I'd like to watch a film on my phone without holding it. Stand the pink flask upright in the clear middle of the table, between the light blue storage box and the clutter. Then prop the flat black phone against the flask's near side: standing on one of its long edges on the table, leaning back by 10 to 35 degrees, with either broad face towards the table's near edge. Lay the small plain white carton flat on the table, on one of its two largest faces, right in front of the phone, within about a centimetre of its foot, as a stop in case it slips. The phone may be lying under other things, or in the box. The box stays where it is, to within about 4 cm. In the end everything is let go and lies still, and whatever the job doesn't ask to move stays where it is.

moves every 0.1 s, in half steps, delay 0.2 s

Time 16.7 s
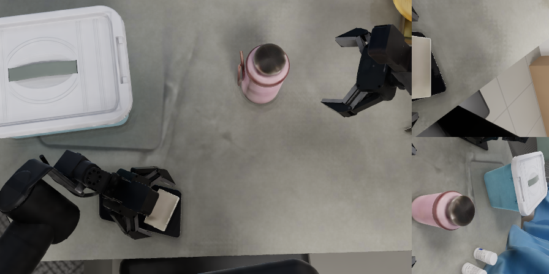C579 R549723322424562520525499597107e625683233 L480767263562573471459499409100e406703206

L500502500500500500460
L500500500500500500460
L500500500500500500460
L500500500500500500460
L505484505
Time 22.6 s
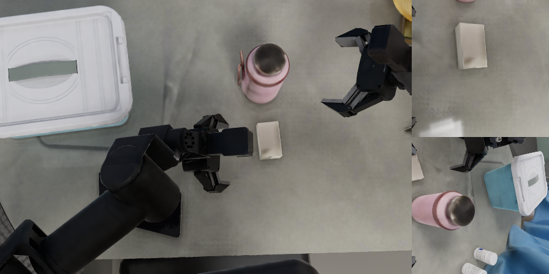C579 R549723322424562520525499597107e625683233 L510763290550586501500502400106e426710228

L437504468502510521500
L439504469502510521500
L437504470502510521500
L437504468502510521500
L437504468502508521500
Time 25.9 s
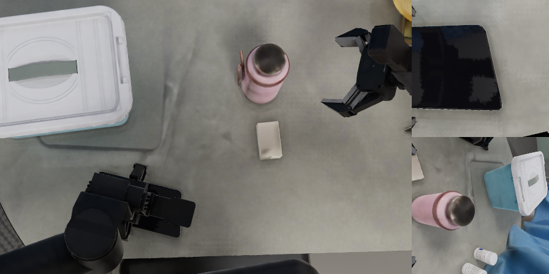C579 R549723322424562520525499597107e625683233 L464775268500600499476499403106e400696221

L500506498
L502500498500500498475
L502500498500500500475
L500500498500500500481
L500502500500500500489
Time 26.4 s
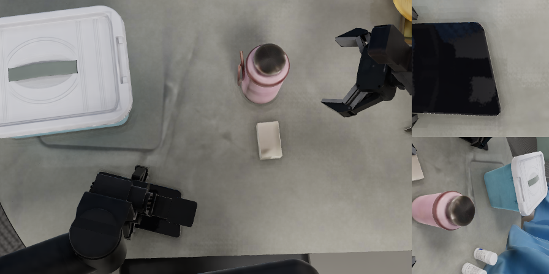C579 R549723322424562520525499597107e625683233 L464777268500600499477499403093e401697221

L500502500500500500489
L498502500500500500489
L498478500
L500456500
L500442502
L499440504
L499464504
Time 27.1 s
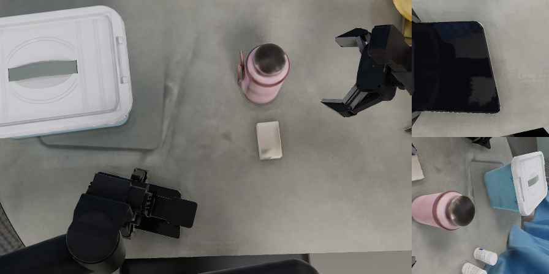C579 R549723322424562520525499597107e625683233 L464772267500600499477499403093e400696222

L501486504
hold
hold
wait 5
R492498498497500504460 L506474511507500497490
R485496495495502505460 L514446521516498493490
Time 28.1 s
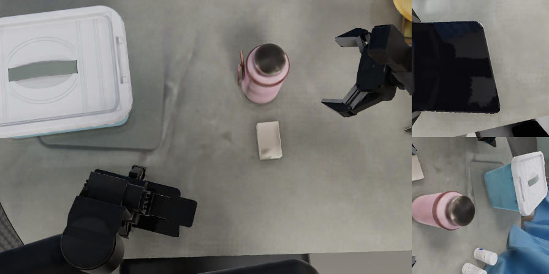C579 R549723322424562520525499597107e624684233 L464765267500600499477499403093e399694223

R485496495495502505460 L516448520514498493490
R481492494497500505465 L517448518514496493490
R478492495494500507478 L517440524518496492490
R477492495494500507488 L521432525519498490490
R484494497 L513454517511498494490
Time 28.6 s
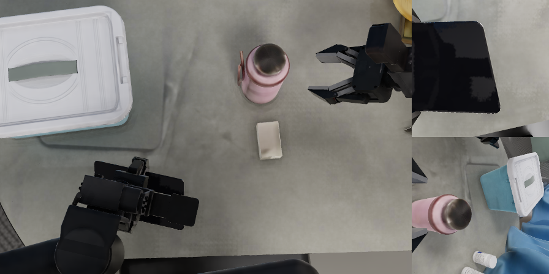C579 R546722321422560519526504596051e624685233 L467754272505599511479512403093e398693223

R481492494497500505500 L514454519513498495490
R477490493494500507500 L519444524518498493490
R473490492492500509500 L525434528520498490490
R480492496495500505500 L517456518514498493490
R478492495497502505500 L517458524515502495490
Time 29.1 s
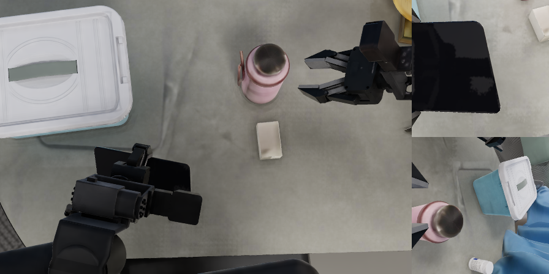C579 R541721319419557515526511596044e622687234 L472738278511596527483529406093e398692225

R475490493494502509500 L523450537523504497490
R473490490492500509500 L526444542526504495490
R469488491492502511500 L527452545527506497490
R461486490491502512500 L528454553533508501490
R475490493494500507500 L520474533520506500490
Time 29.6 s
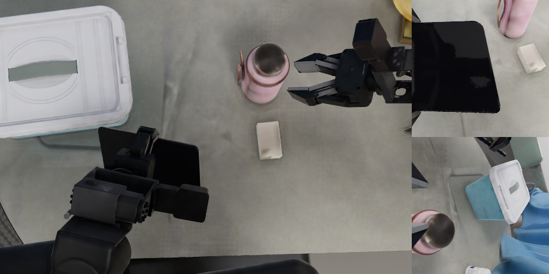C579 R536720317417554514527518595044e620689235 L476727286514590542483544412093e399692228

R475488495494500507500 L519480537520508502490
R467486491492502511500 L524474552530510504490
R460486487489502512500 L525474565535512507490
R460486487489500512500 L525482565535514509490
R459484489489500514500 L523490566535516509490
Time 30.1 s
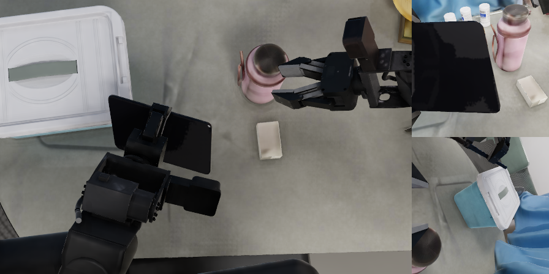C579 R529717315413548511527527592044e616693236 L481720298516577562476564427093e401693232

R462486488489502512500 L522494562532514511490
R477492493494502507500 L511498537519508508490
R480490496497500505500 L511498533517508506490
R480490496494500507500 L515498536519510506490
R480490496494500507500e478518499 L511502535517508508490
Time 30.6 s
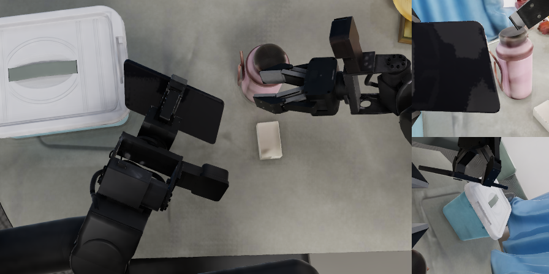C579 R521715312409541508525537589044e611698236 L486717311518560578464578449093e402692234

R486494497497502505500e482516498 L511500527513506505490
R490492500 L510498522511506504490
R490494498497500504500 L510498519512506502490
R490494498 L509498516510504502490e505508497
R494496499 L506500511507504504490
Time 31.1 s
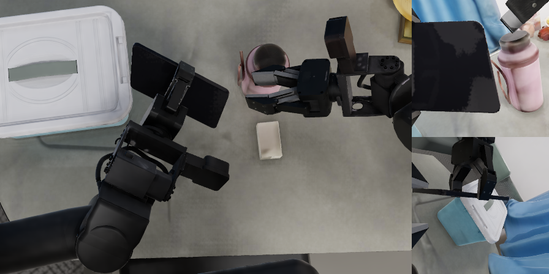C579 R518714311408538507524541588044e608700236 L488717318521551584457581461093e403692235

R494496499 L506500511506502501490
R492496498498500502500 L504498511506502501490
R493496496 L506498511506502501490
R492496498499500504500 L506498511506504501490
R494496499 L507498508
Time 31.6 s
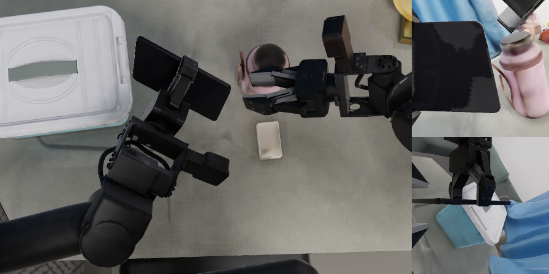C579 R517713311407537507523543587044e607701237 L488718321521546586454583467093e404693235

R496498499 L504498503
hold
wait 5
R479506502
R460512504
R446516503
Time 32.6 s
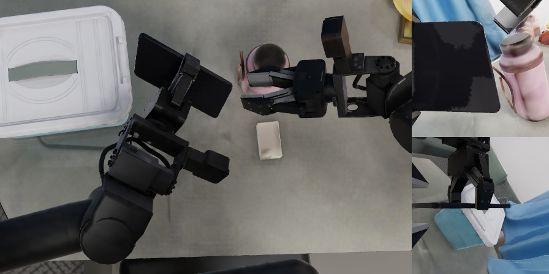C579 R515713311407535507523544587044e605702237 L489717322523545587453583469093e404693236

R444518505
R453516502
R461512502
R479506504500500500460
R491502502500500500460
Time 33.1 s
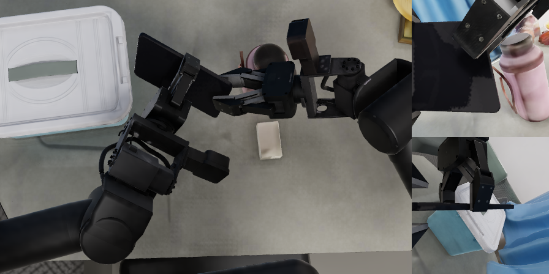C579 R503718311407535507523544587044e599705240 L489717322523545587454583469093e404693236

R500500502500500498468
R500500502500500498488
R498498500500500500492
R498498498500500500492
R498498498502500500492
